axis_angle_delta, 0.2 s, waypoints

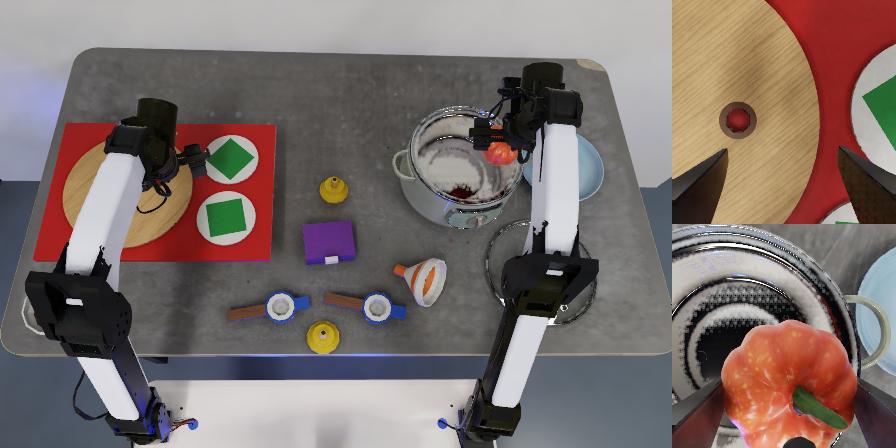R 503 -358 190, 34 -5 -94, -8 -100 2, 74. L 451 285 151, 32 11 -94, 31 -95 0, 67. Camera -1 -3 993, 38 -3 -92, -1 -100 3

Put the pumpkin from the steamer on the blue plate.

right position: 1.1 -6.0 3.0; rotation: -0.19 -0.90 -0.39 9.5; gripper: 6.0
left position: 0.1 0.0 -0.1; rotation: 0.12 0.45 0.89 0.3; gripper: 6.6
